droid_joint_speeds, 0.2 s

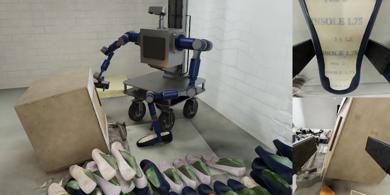R joints -112 27 69 -96 15 -45 22, 392 -321 329, 72 70 3, 69 -71 13, 86. L joints -100 -91 143 -75 -10 95 -9, 305 242 66, -18 15 -97, -68 -74 1, 80. Camera 1574 1257 960, -70 -63 -34, -67 74 0

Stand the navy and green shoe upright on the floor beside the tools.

[0.00, 0.00, 0.00, 0.00, 0.00, 0.00, 0.00, 0.00, -0.03, 0.04, -0.02, -0.33, -0.06, 0.34, -0.04, 0.54]
